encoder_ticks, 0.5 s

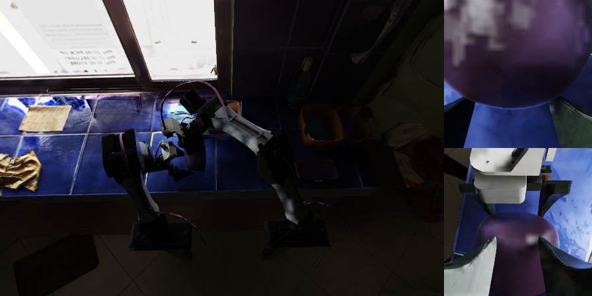R joints 46 125 116 -58 -34 -52, 291 153 150, -17 63 -76, 96 26 0, 48. L joints 16 115 45 -33 81 103, 285 163 25, 24 -96 -16, -97 -24 1, 85. Camera -175 18 983, 48 0 -88, -2 -100 -1
2571,3466,3369,1388,1663,1455,48,2230,3358,2564,1670,2965,3217,85

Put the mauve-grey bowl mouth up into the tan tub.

2573,3476,3367,1386,1669,1463,48,2232,3364,2566,1668,2966,3223,84
